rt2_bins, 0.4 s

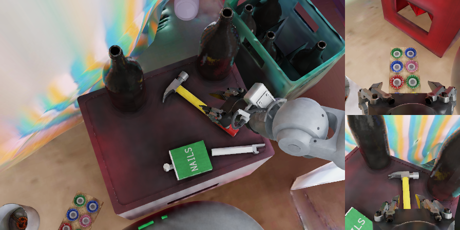R 395 -211 419, 56 32 -77, 49 -87 0, 36. L 241 266 112, 40 -40 -82, -71 -70 0, 96. Camera 136 -25 1389, 25 -10 -96, -36 -93 0

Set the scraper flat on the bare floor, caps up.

1 128 128 128 128 128 128 161 128 128 128 128 128 128 0
